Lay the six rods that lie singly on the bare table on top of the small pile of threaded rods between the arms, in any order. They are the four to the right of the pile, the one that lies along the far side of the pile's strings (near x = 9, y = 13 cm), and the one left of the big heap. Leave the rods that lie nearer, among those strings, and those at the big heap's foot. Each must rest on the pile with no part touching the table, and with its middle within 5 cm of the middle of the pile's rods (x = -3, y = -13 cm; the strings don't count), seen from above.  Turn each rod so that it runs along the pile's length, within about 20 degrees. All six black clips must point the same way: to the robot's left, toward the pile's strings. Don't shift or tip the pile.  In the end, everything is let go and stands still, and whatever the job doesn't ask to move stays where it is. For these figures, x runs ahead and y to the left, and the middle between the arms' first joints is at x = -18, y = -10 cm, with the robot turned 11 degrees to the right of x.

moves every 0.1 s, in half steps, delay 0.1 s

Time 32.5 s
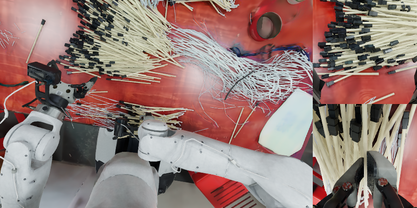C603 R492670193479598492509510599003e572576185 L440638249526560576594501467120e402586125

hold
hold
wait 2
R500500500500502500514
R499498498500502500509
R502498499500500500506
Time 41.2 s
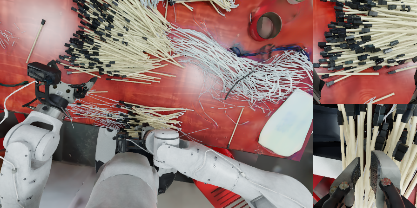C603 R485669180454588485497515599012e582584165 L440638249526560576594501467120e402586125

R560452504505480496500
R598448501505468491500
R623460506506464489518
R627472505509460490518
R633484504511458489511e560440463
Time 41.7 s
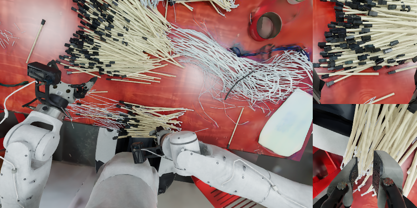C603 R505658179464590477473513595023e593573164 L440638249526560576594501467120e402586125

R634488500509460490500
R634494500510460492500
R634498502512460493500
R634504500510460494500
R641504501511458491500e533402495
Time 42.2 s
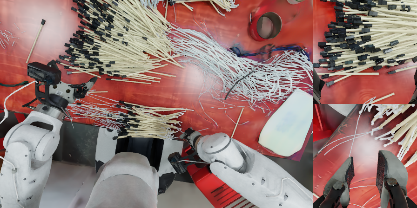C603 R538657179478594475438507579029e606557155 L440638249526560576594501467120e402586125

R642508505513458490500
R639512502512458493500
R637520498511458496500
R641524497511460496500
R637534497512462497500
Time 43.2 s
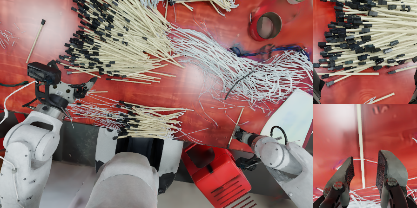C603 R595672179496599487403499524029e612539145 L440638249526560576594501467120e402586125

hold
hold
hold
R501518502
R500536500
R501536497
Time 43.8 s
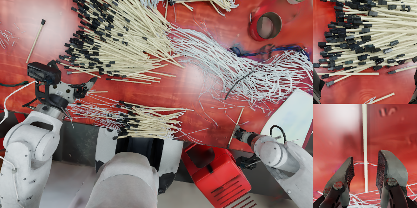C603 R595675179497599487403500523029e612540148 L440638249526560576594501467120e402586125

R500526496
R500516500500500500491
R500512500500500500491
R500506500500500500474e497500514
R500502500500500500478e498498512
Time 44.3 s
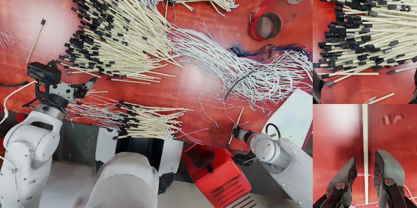C603 R595680179497599487403500523016e610543152 L440638249526560576594501467120e402586125

R501498504499500498490
R500498504
hold
hold
hold
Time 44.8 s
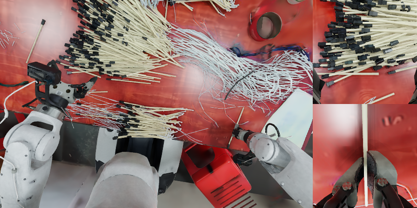C603 R595680179497599486403500523003e610543153 L440638249526560576594501467120e402586125

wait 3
R498486501
R496472501
R474446504500512500497
R451428507500520500497
R412430516501532502497
R390438521500540500497
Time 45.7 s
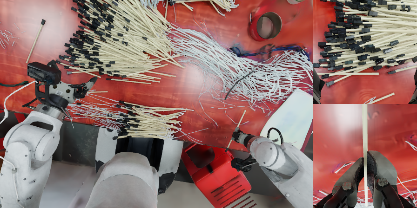C603 R589669179497599485406502534003e612539147 L440638249526560576594501467120e402586125

R375452521500542500497
R369466516499542503497
R364476512496542501497
R366484511496544501497
R362490511494546502497
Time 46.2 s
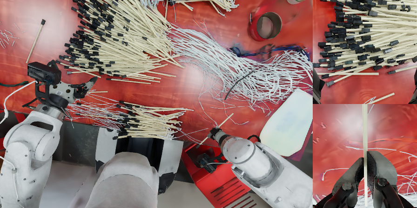C603 R560659184493599487428504569003e610544153 L440638249526560576594501467120e402586125

R356494511494548502497e457552591
R352498512494550502497e443556599
R358502512494548500497e432564588
R364510512496544500497
R367514513496544501497
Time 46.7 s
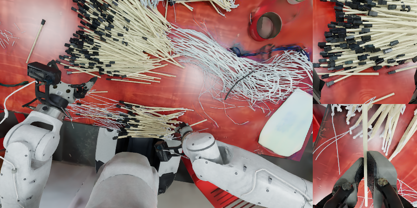C603 R526658187486598488465507593003e597558172 L440638249526560576594501467120e402586125

R368520510495544504497
R369526512495546504497
R389532508496540501497
R405536506496532501497e424562503
R439534503496520501497e448546495
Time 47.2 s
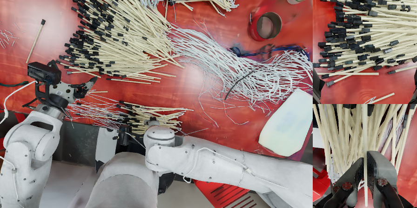C603 R495664191481598492503509600003e578574182 L440638249526560576594501467120e402586125

R461530501498512501497
R483524500500508500497
R491518499
R497512499
R499506498
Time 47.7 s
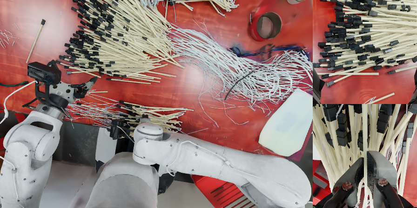C603 R488670191479598493511510599003e570580182 L440638249526560576594501467120e402586125

hold
hold
R500502500498500501514
R500500500498500501509
R500498500500502500506
hold
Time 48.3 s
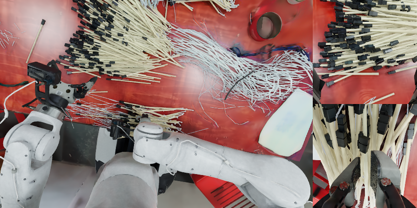C603 R488670191479598492511510599012e570580182 L440638249526560576594501467120e402586125

R509478501
R518460501500502500500
R555440512504512505500 L496506484494516502500
R589430518507520506500 L492512469491532504500
R617438524507526506518 L479516453487550510500
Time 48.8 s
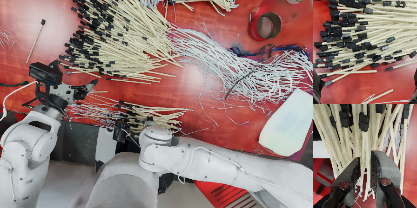C603 R495661191477597495517509598012e579576178 L440639247532561572591500459120e398585126

R624448523507526508518 L475522439484562513500
R634460521509528505511 L468526437486564519500
R634464521509528505500 L470528437486564519500
R636470521509528505500 L473526440488562518500
R638474522509530505500e554430383 L473524444492560518500
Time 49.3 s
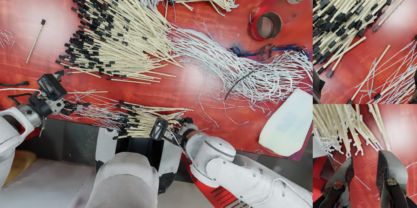C603 R526650196471595507539505592029e604559157 L435644230556574537555501416120e377576134

R640478521509532505500e537434388 L482516460495544515500e433448557
R639484517510532504500 L486512471496532510500e440448554
R620490514507526501500 L491510478499522507500
R599492510504520500500 L494508485498514505500
R553494509503512501500 L498504490499506503500e479476523
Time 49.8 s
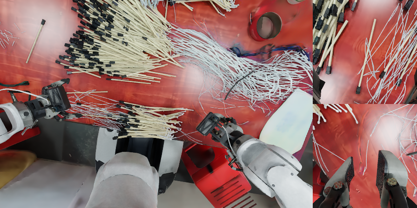C603 R557646200470593522560500580029e612544135 L432647221557581516525502403120e364567145

R521498504 Le482478520
L499502496
L503500497
hold
hold
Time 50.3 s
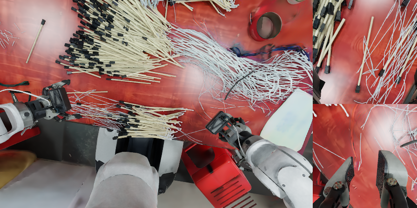C603 R562646201471593524563500578029e612541132 L431647221556581515524502403120e362564148

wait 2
L488526498498510505460
L479550496497520510460
L470578499498524512460e494504561
L470594499498524512460e500510569
L471584499498518512460
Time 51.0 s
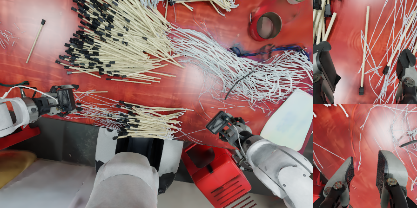C603 R562646201471593524563500578029e612541132 L428659220553584507510502400070e362565155

L487562499499510507466
L496540501499504503482
L498530501498500501493e499496530
L498520501e493488531
L492514501
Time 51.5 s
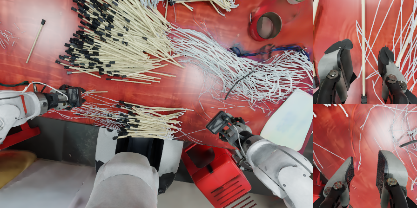C603 R562646201471593524563500578029e612541132 L425671220551586503503501400030e363568162

L496508501
L496504501
hold
hold
L497508503500500515500
L495516504500502532500
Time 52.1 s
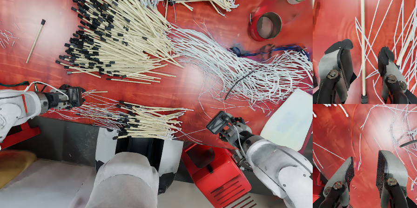C603 R562646201471593524563500578029e612541132 L424673220547588502503501400030e363568164

L507520506500502537500
L507528506498502538500e530534527
L509524505498502522495e521520530
L506518509502502510495
L497514503500500504491
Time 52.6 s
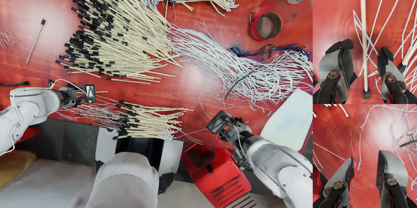C603 R562646201471593524563500578029e612541132 L423679221522598501502501400027e368574168

L500510500498500501493
L499506503500500500476
L500504500500500500479e497496510
L500502500500500500491e497494508
hold
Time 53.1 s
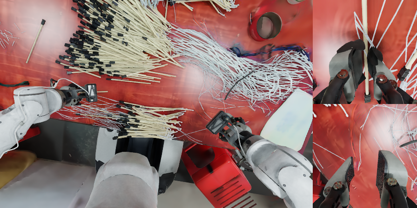C603 R562646201471593524563500578029e612541132 L423680221521598501502501400003e369575169

hold
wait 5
L499486498
L501472497
L522444491
L536422483500502500497
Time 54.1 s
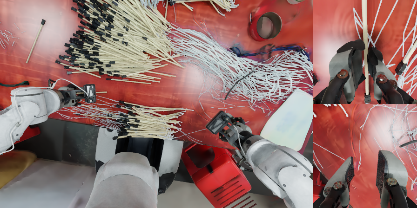C603 R562646201471593524563500578029e612541132 L423677220520598501502500400003e368573169

L568420466498506501497e491488504
L590426455498508501497e507506506
L611442444497510497497
L619456441497510497497
L623472435495508498497
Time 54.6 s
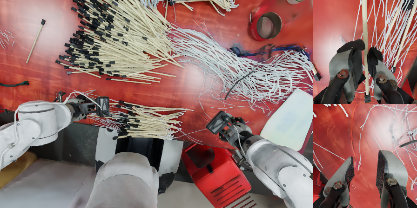C603 R562646201471593524563500578029e612541132 L440661210517599497498498400003e370575169

L625480436495508498497
L623490435497508497497
L623496435497510497497
L617510433494510500497e586544521
L616520436494508500497e589538529
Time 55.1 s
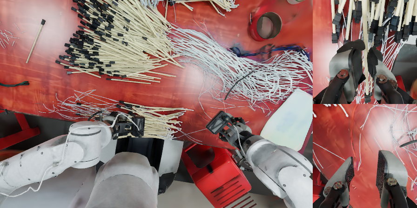C603 R562646201471593524563500578029e612541132 L472659192515598491491493401003e390590169

L595530451496508501497
L578534458498506501497
L550532473
L531526481e523502519
L512520493497500499497e508498525
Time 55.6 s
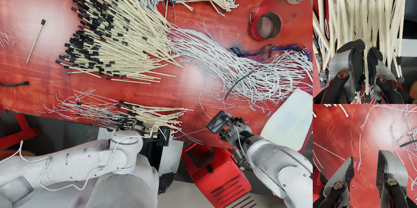C603 R562646201471593524563500578029e612541132 L488667183514598489487491401003e404596172

L506514500
L501508502
hold
L504496500
L504496500
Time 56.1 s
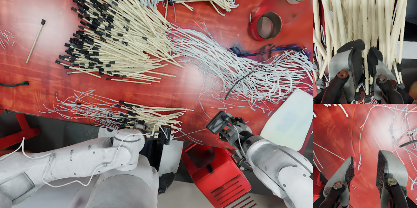C603 R562646201471593524563500578029e612541132 L489670183514598488487490401003e405595174

L504498500
L504498499
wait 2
L502498499500500500514
L502498499500500500509
L500496500500500500506
Le497494520
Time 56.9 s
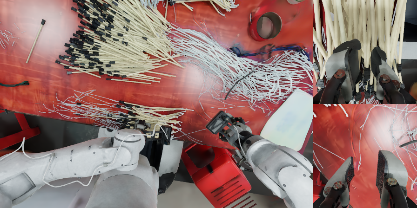C603 R562646201471593524563500578029e612541132 L489669183514598488486490401012e405595175

L490480508501504502500e487490533
L478464520503510501500
L445454546503526501500
L414452569503540503500
L396460594508546503518e420430586
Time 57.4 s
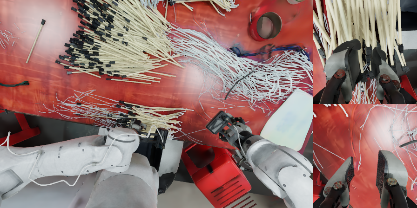C603 R562646201471593524563500578029e612541132 L482662187512598485472489405012e399591182

L394468595510548503518e420416584
L384478598510550504511
L386484591508550503500
L386490591506548504500
L387490593508548503500e454344594
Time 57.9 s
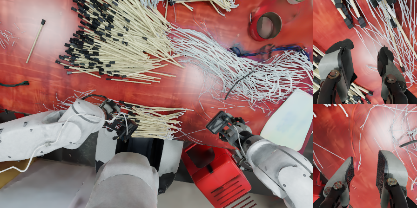C603 R562646201471593524563500578029e612541132 L455656209505599486432494427029e381571198

L375494602510550504500
L366496602509554505500e479356556
L357498605507558506500e482380531
L350500608507560506500e486398519
L342502611507562506500e489412511
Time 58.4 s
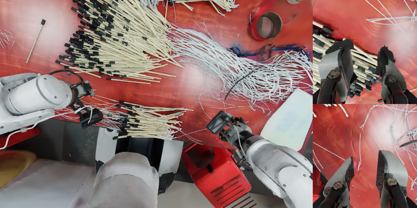C603 R562646201471593524563500578029e612541132 L432656229502600492408498461029e375543212

L338504611506562504500e494432507
L346508605506558504500
L364512596506550504500
L383520588504548500500
L383526588506548500500
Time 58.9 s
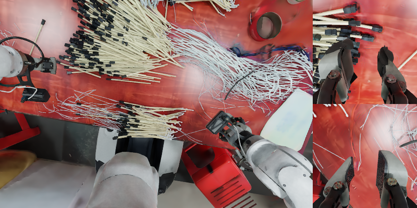C603 R562646201471593524563500578029e612541132 L400658254499600496401500514029e375532214

L384538581504546500500
L384548577503544501500
L413560557503532501500
L437566536501520502500
L469544515501510502500
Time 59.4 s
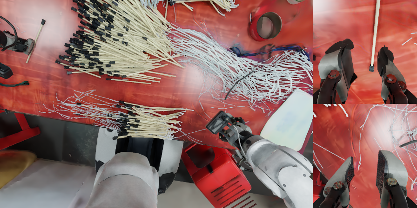C603 R562646201471593524563500578029e612541132 L377669273501600499413502550029e383544219

L484516504
L496502500
hold
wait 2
L501516502
L503534503
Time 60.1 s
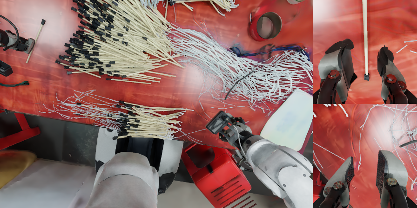C603 R562646201471593524563500578029e612541132 L374673274500600500414500552029e388552218

L506538500
L501530497498502501500
L497518499500502500491
L500512500500500500491
L500506500500500500474
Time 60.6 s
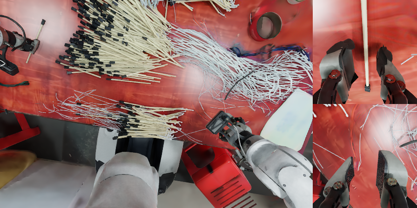C603 R562646201471593524563500578029e612541132 L375680274500600500415500553024e395562216

L503504501500500500478
L500500500500500500490
Le499496503
hold
hold
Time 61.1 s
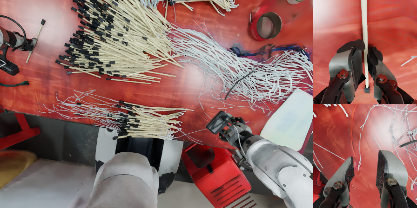C603 R562646201471593524563500578029e612541132 L375680274500600500415500552003e396564216

hold
hold
hold
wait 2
L506486498
L507470495500498500497
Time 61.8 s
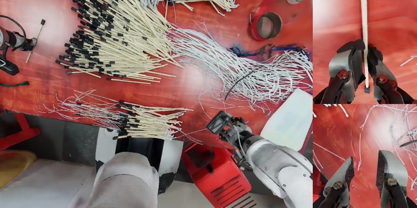C603 R562646201471593524563500578029e612541132 L375680274500600500415500553003e394562216

L527442481502486499497
L552428464502474499497
L591428442501464497497
L610438432501458497497
L617454422501456497497
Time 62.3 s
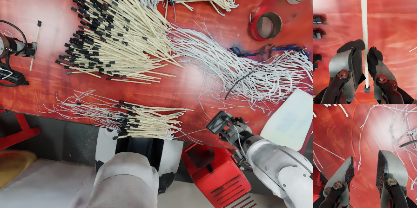C603 R562646201471593524563500578029e612541132 L386667265498600502405497532003e380538218

L618462424501454497497
L619472422499454498497
L617478422502454499497
L615486417500454500497
L613490411498454501497
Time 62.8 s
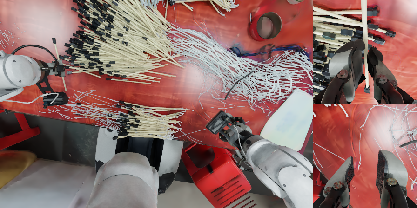C603 R562646201471593524563500578029e612541132 L414659247496600503401496487003e376535215

L616494414498452501497
L618498413497454499497e530570505
L617502412498454501497e550564517
L619502411499450503497
L625504404497448503497e583568525
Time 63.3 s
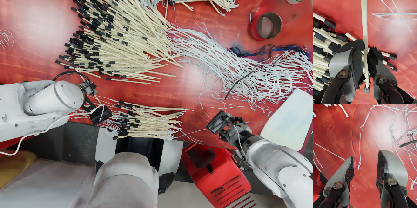C603 R562646201471593524563500578029e612541132 L440657227494600501416495446003e382549215

L624506402497448503497e593570521
L617510412496452501497
L611516418496452501497
L612520420498452501497
L611524418496452501497
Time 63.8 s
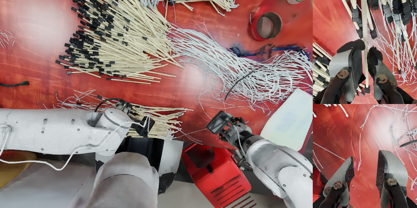C603 R562646201471593524563500578029e612541132 L470659205492600496450493414003e404565218

L597530426496458501497e597546478
L586534435496462501497e589532479
L554532459499476503497
L532530472498486501497
L514526486498492501497
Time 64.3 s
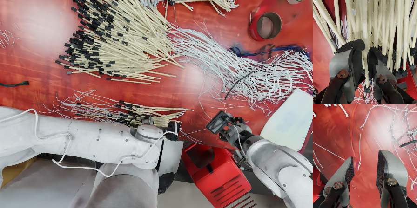C603 R562646201471593524563500578029e612541132 L491666189493599492480491403003e425576213

L506520493e519494505
L499512498e515488509
L499504507
L499502503
hold
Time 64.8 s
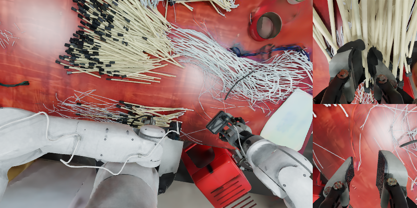C603 R562646201471593524563500578029e612541132 L493669188493599491482490402003e428576213

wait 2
L499500503501498502514
L498500501500498500509
L500498500500500500506
Le510484513
L500476500501500497500e501472523
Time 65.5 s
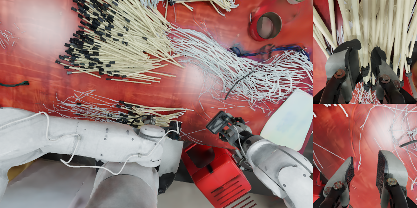C603 R562646201471593524563500578029e612541132 L492669187493599490483489402012e427575213

L500456506501500493500
L501416502499496470500
L503384503501492448500
L503378501500492435538
L503388497500490431538
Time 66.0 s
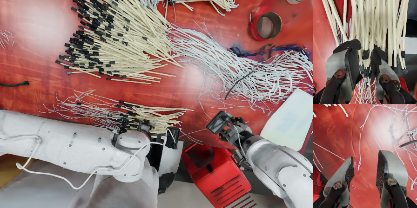C603 R562646201471593524563500578029e612541132 L494651189520598492484495401018e412567218

L497416497500490442540
L493440492498492453540
L492472490497496477540
L491494489496498495540
L499500492497500499536e495506493
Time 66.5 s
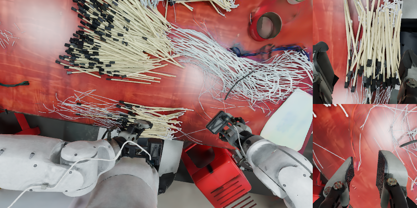C603 R562646201471593524563500578029e612541132 L495635190557582496490502401090e386560213

L500502494498500501522
L500500496498498501509
L500498496
hold
hold
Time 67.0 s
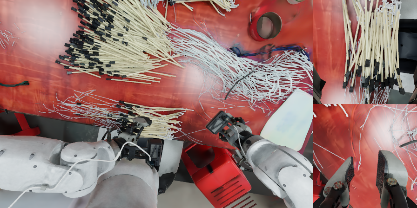C603 R562646201471593524563500578029e612541132 L495635189557582496490502401119e386561212

hold
hold
hold
hold
hold
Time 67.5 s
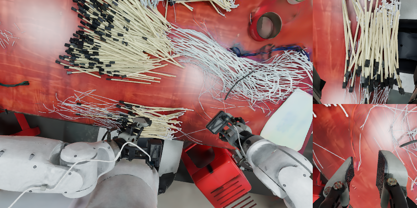C603 R562646201471593524563500578029e612541132 L495635189557582496490502401119e386561212

hold
hold
hold
hold
hold
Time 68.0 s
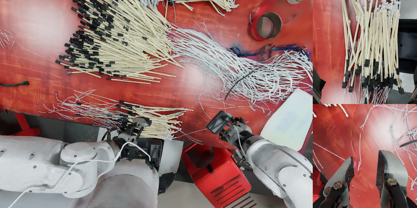C603 R562646201471593524563500578029e612541132 L495635189557582496490502401119e386561212

hold
hold
hold
hold
hold
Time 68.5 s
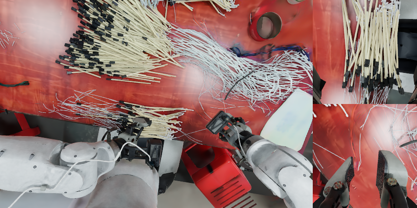C603 R562646201471593524563500578029e612541132 L495635189557582496490502401119e386561212

done
